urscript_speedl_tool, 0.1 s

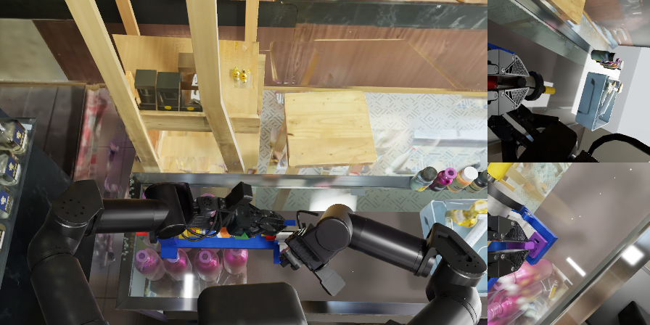R 148 1268 247, -11 98 15, -74 2 -67, 10. L 123 1201 316, 86 50 0, 13 -22 -97, 15. Camera 1342, 2 92 39, 100 -2 0

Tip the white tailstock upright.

speedl(in_tool([-0.001, 0.004, 0.000, 0.18, 0.02, 0.93]), a=5) # right
rq_move(255) # right
speedl(in_tool([-0.003, -0.001, 0.002, 0.00, 0.00, 0.00]), a=5) # left
rq_move(255) # left
